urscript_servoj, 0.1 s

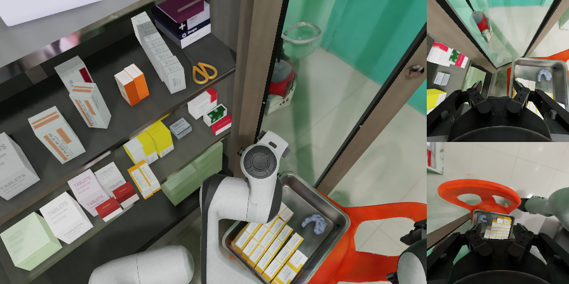R joints 43 -46 -27 -126 -18 84 67, 335 -230 469, -1 1 -100, -100 1 1, 85. L joints 49 -60 -62 -151 -56 129 -16, 446 153 291, 42 12 -90, -3 -99 -15, 79. Camera 19 31 1164, 41 28 -87, 57 -82 0
servoj([0.7499, -0.8031, -0.4655, -2.2066, -0.3213, 1.4660, 1.1696]) # right
rq_move(0) # right
servoj([0.8634, -1.0518, -1.0763, -2.6423, -0.9750, 2.2591, -0.2724]) # left
rq_move(18) # left

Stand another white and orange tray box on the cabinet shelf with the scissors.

servoj([0.8386, -1.0103, -1.1702, -2.6533, -1.0531, 2.3371, -0.2304]) # left
